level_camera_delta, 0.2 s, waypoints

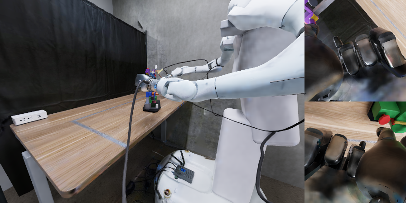R 47 174 1170, -38 85 -36, 70 1 -71, 35, tips -24 -139 245, -23 -184 245, -5 -143 145, 21 -137 143, 37 -147 131. L -35 35 685, 15 4 99, -97 19 14, 34, tips -44 144 231, -44 189 229, -20 155 132, 0 156 130, 15 166 116. Camera 294, 0 26 97, 100 0 0

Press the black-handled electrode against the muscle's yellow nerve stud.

R508506509501500499525t496509502i496488502m500500500r500500500l500500500 L494503490502502501525t496491502i496510502r500500500
